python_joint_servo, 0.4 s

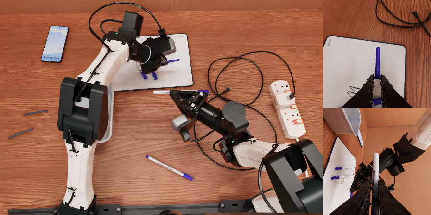R joints 24 92 22 66 -31 -89, 322 -19 174, 59 80 -5, 7 1 100, 8. L joints -16 135 108 -40 37 56, 486 3 79, 14 -67 -73, -98 -18 -2, 7. Camera 7 24 905, 35 -1 -93, -3 -100 0
right.servo_j([0.413, 1.607, 0.377, 1.155, -0.547, -1.551])
right.gripper.move(0.008)
left.servo_j([-0.283, 2.350, 1.886, -0.699, 0.646, 0.986])
left.gripper.move(0.007)

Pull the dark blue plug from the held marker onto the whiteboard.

right.gripper.move(0.002)
left.servo_j([-0.301, 2.448, 1.899, -0.636, 0.633, 0.949])
left.gripper.move(0.001)
